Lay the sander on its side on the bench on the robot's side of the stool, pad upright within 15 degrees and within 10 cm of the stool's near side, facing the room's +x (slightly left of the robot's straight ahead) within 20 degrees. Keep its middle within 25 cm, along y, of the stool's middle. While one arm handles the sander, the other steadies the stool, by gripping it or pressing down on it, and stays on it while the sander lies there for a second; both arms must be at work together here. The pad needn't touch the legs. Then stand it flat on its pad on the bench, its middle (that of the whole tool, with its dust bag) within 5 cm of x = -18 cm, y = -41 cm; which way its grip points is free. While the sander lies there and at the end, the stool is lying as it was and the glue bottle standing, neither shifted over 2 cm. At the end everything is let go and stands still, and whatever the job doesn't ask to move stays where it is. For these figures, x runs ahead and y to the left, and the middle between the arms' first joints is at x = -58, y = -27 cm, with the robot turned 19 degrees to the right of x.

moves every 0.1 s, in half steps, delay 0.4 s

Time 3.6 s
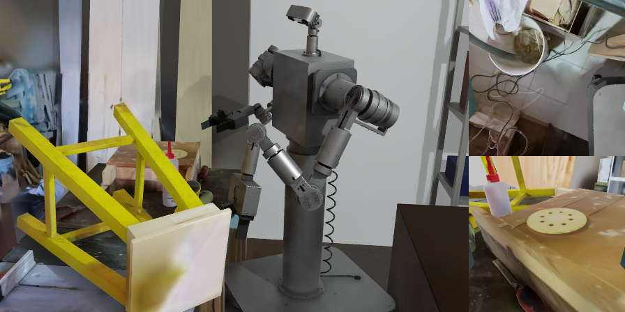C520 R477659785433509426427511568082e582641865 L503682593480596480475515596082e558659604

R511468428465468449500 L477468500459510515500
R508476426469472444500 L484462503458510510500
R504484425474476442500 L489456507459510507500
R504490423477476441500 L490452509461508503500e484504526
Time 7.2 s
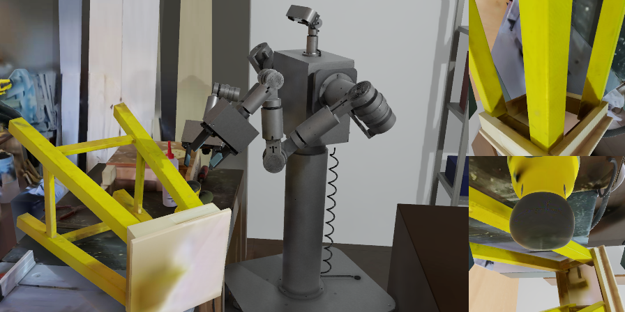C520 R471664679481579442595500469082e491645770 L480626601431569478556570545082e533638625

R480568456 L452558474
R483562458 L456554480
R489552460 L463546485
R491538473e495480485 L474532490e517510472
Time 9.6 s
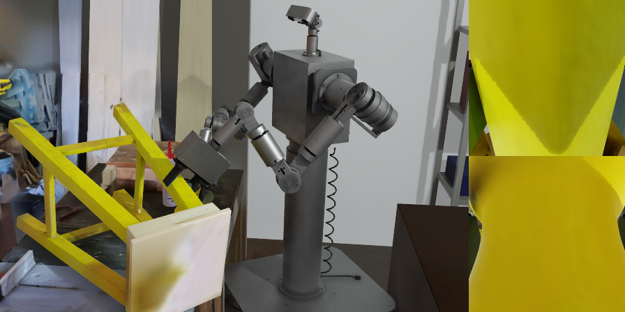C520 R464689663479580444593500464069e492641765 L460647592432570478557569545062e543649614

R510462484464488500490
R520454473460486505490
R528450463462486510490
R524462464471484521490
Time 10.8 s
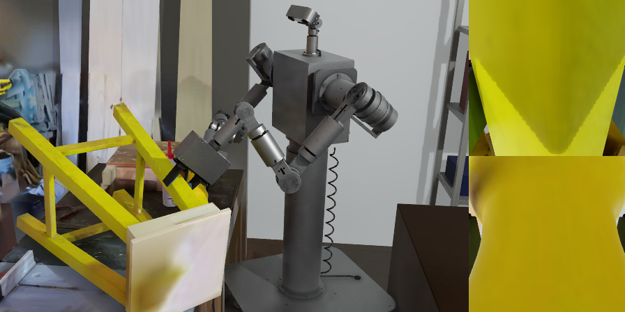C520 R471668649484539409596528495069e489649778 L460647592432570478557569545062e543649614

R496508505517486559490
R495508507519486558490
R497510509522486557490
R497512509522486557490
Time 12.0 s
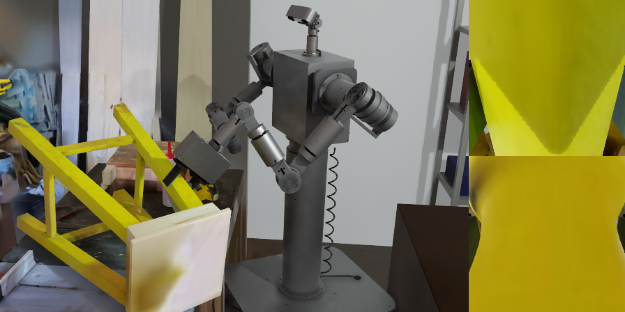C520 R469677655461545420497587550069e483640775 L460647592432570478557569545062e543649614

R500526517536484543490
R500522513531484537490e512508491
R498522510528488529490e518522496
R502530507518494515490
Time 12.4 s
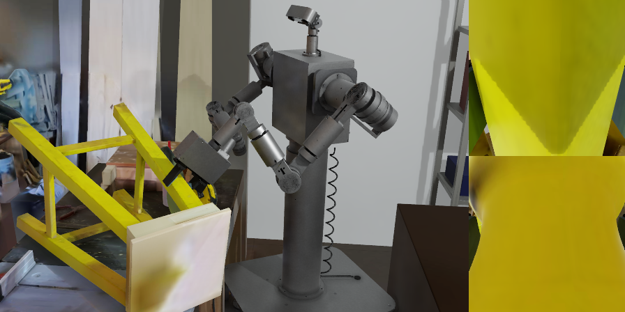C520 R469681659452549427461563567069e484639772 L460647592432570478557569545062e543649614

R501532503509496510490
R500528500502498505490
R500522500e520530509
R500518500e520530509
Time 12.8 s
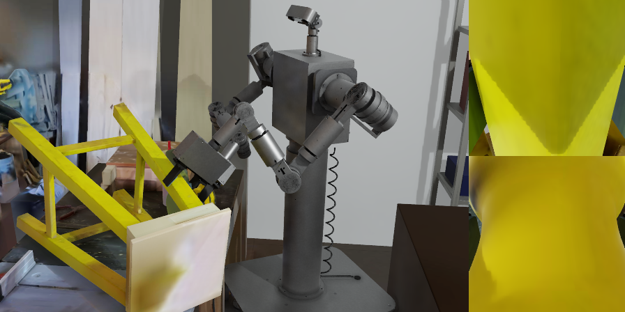C520 R468687662447552433442535573069e486639770 L460647592432570478557569545062e543649614

R502520501
R501514498
R501512498
R500506500
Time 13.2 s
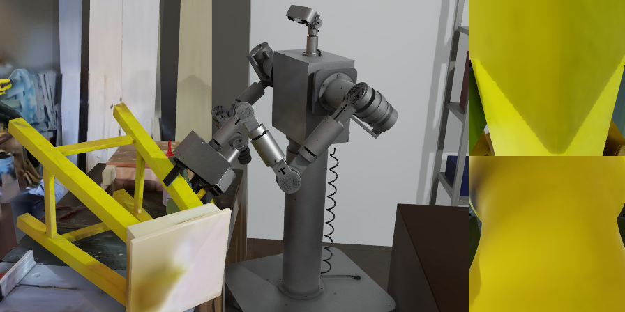C520 R468693662446552434439531573069e489643770 L460647592432570478557569545062e543649614

hold
hold
hold
hold
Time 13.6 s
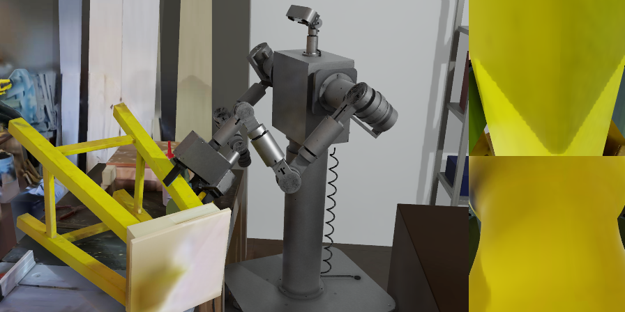C520 R468694662446551433439531573069e491645770 L460647592432570478557569545062e543649614

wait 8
R500502500500500500514
R500500500500500500514
R500500500500500500509
hold
hold
hold
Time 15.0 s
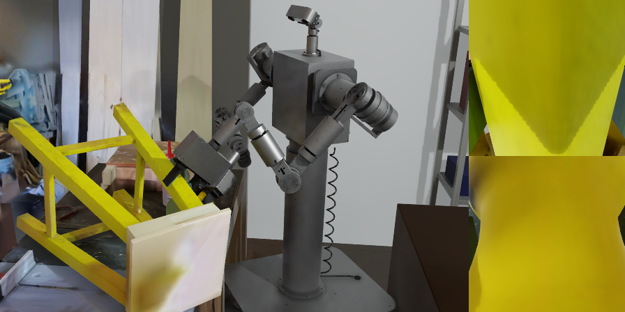C520 R468695662446551433439531573077e491645770 L460647592432570478557569545062e543649614

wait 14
R502500501500500500460
R500500500500500500460
R501500498500498500460
R500500500500500500460
R500500500500500500460
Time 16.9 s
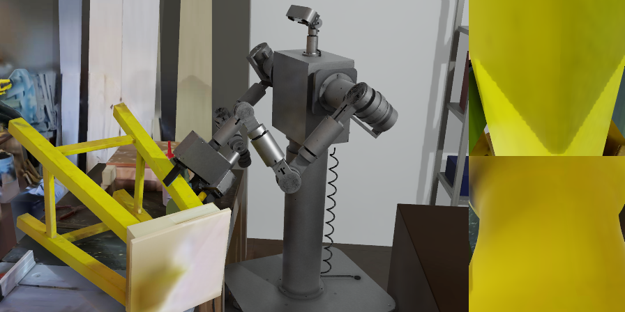C520 R468695662446551433439531573075e491645770 L460647592432570478557569545062e543649614

hold
hold
hold
hold
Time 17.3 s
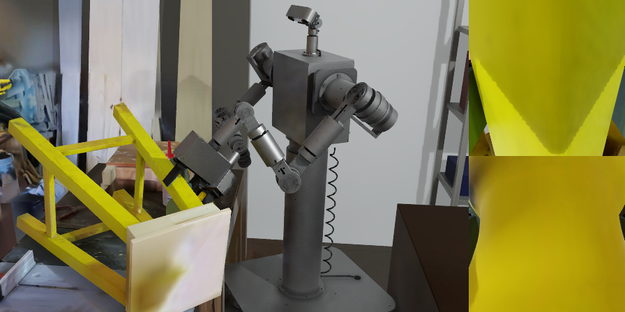C520 R468695662446551433439531573069e491645770 L460647592432570478557569545062e543649614

R500492500
R500482500
R500466500
R498452499
R500456494492502493490
R503468491483504483490e504520518
R505472487473506473490e509532527
R507474486469508463490
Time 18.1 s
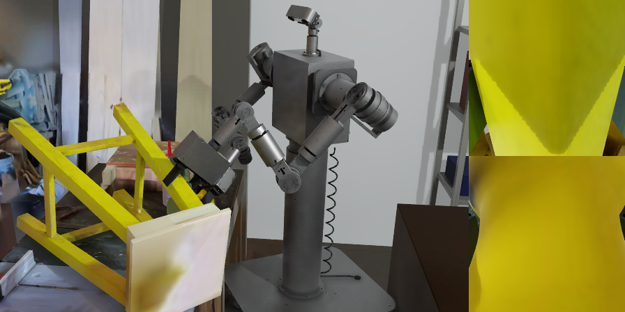C520 R469692663447553434440531573069e489644771 L460647592432570478557569545062e543649614

R505472485468510454490
R505472485467510450490
R505474485469510450490
R505476485472510449490
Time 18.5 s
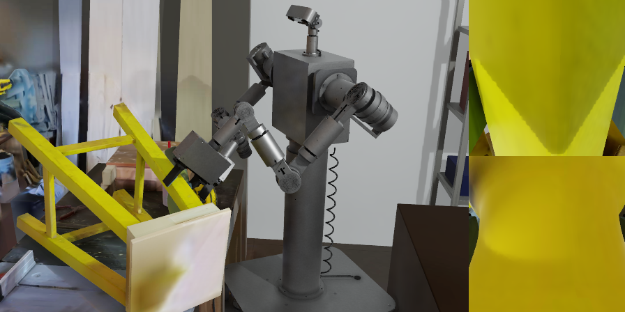C520 R470685660452550428450552569069e489646774 L460647592432570478557569545062e543649614

R506476483473512446490
R506478483475512446490
R506478483475510444490
R506476483478510443490
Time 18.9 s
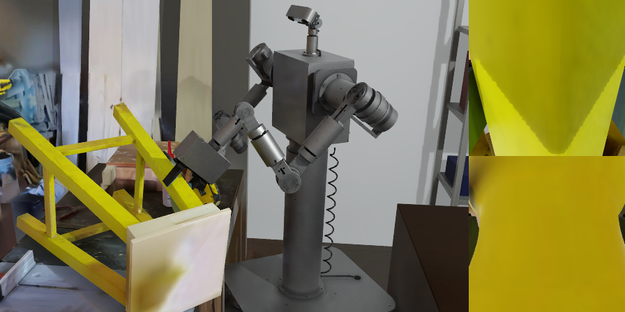C520 R471680657465548419482581556069e490650778 L460647592432570478557569545062e543649614

R505476485480512444490
R507476486481512442490
R505480487484512443490
R505480487487514442490
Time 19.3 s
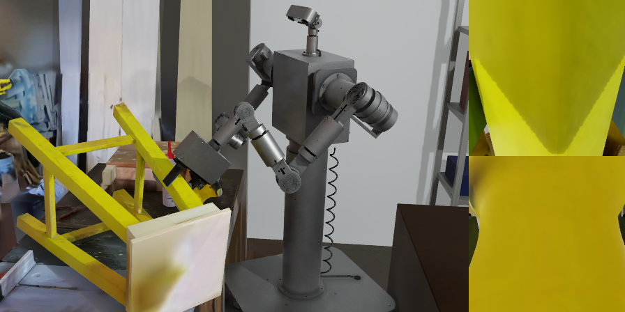C520 R472676654477545414526588539069e493653779 L460647592432570478557569545062e543649614

R504482489491516442490
R503482491493516442490
R502484494494518440490e495492492
R503486499498520442490e491490495
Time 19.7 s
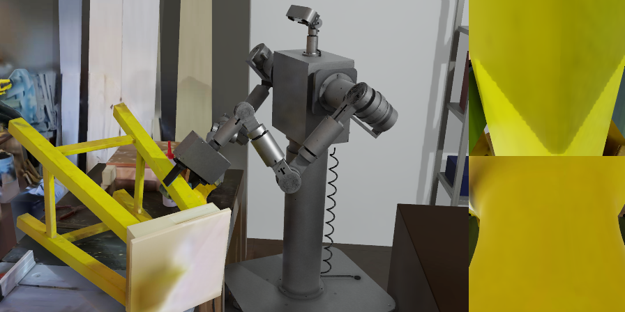C520 R474672651487542410567571523069e494653778 L460647592432570478557569545062e543649614

R497494508505520446490
R497496514509522446490
R492504527516522455490
R488514538525520466490e472476501
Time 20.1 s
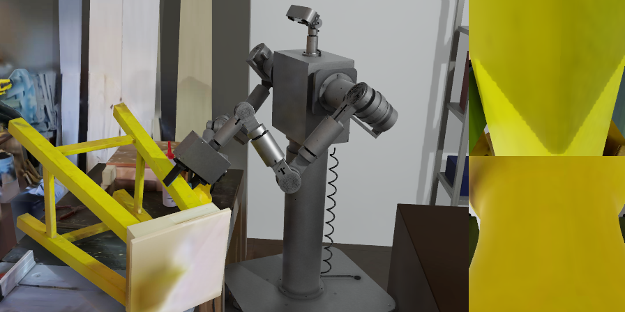C520 R475670650493543410594532508069e495653775 L460647592432570478557569545062e543649614

R482522549533522480490e464470504
R476530560537522492490
R480532555533518501490
R486532546530516506490
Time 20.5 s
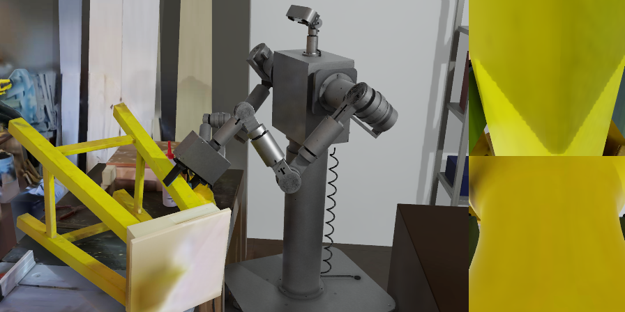C520 R474672655495555416600496492069e494651774 L460647592432570478557569545062e543649614

R492534529519512505490
R495534513511508504490e491492501
R498530506506504502490e487492508
R497524501
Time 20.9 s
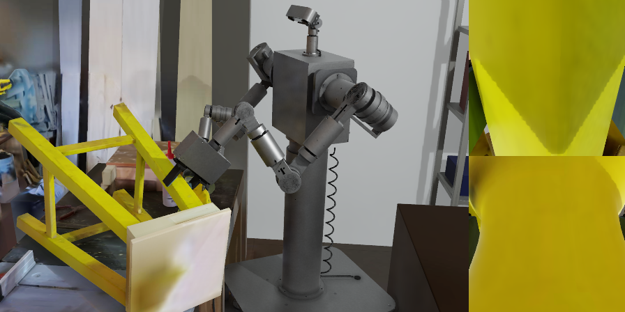C520 R469679668486575436597496475069e490646773 L460647592432570478557569545062e543649614

R498522499
R501518498
R500514500
R500512500e488494510
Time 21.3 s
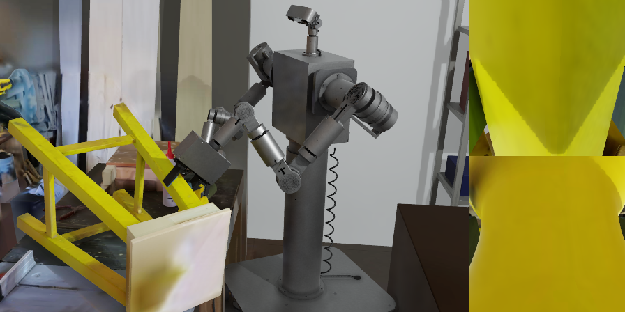C520 R468686671482580443595500469069e489645773 L460647592432570478557569545062e543649614

R499504497e485490507
hold
hold
hold
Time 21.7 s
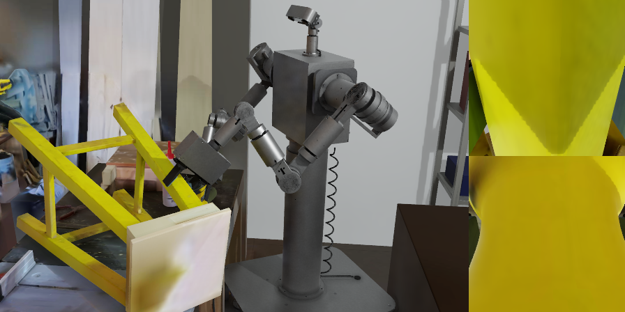C520 R468690671482580442595500469069e490646773 L460647592432570478557569545062e543649614

R500500500498500499514 L500500500500500500521
R500500500498500499514 L500500500500500500521
R500500500500500500510 L500500500500500500515
hold
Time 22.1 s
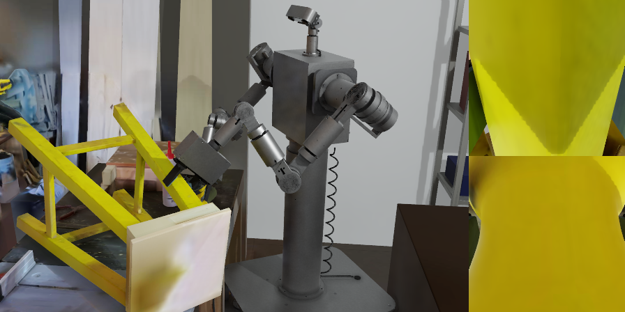C520 R468690670482579442595500469069e488645774 L460647592432570478557569545062e543649614

hold
hold
R504490508 L506492502
R505480517 L513486505
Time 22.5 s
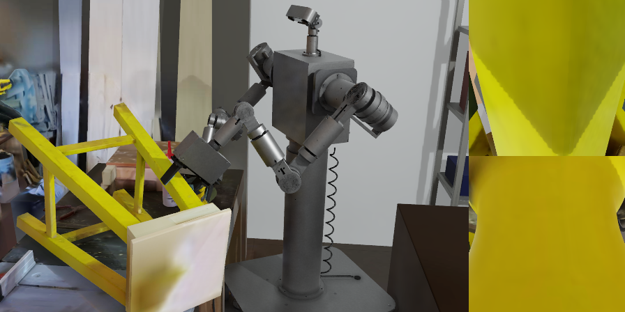C520 R469690670482579441595500470082e488645774 L460647592432570478556569545081e543649614

R508460531 L528470510
R512442543 L540458512
R515432548 L541452515e489478483
R514432550 L545450516e485474482
R511450534 L533462510
R504468523 L519474507
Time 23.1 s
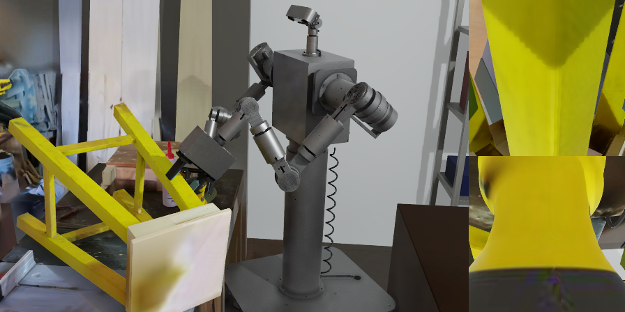C520 R471683675482579442595500470082e486645777 L465642593432570478557569545081e542648614

R500486511 L508488503
hold
hold
hold
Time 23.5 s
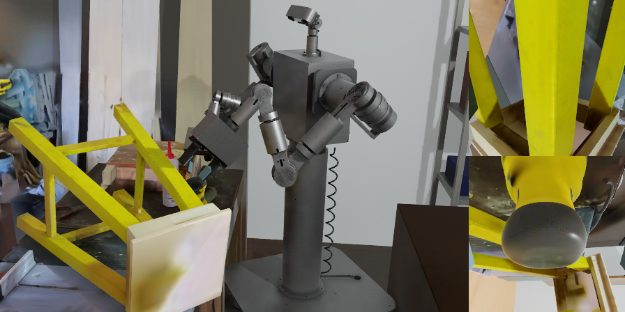C520 R473671684482579441595500470082e482644781 L473634595432570477556569545081e539644612

hold
hold
hold
hold
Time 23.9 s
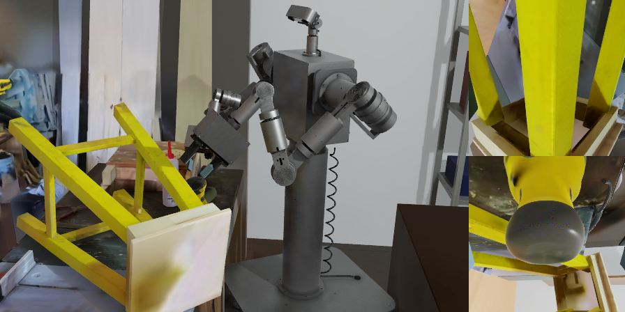C520 R473670684482579441595500470082e481643782 L473633596432570477556569545081e539643612

hold
hold
hold
hold
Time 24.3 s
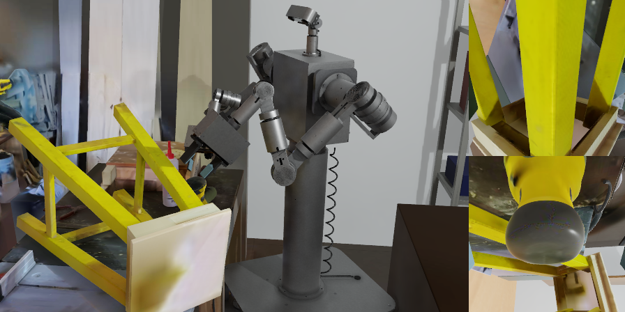C520 R473670684482579441595500470082e481643782 L473633596432570477556569545081e539643612

hold
hold
hold
hold
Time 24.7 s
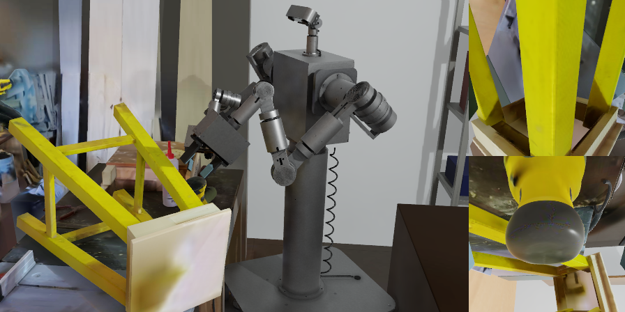C520 R473670684482579441595500470082e481643782 L473633596432570477556569545081e539643612

done
